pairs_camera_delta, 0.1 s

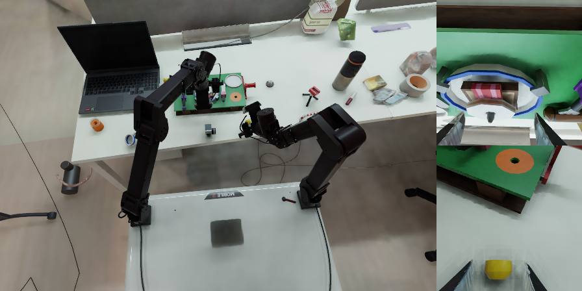R 134 -98 1025, -34 -32 89, 89 -42 19, 48. L -63 -242 1041, 3 4 100, -100 8 2, 68. Camera 886, -2 -46 -89

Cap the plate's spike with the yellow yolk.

R: position x=-1 y=+0 z=+2 rotation rx=+0.3 ry=-0.4 rz=-0.3 grip=+1 | L: position x=-7 y=-9 z=-22 rotation rx=+0.8 ry=-1.6 rz=-11.6 grip=+1
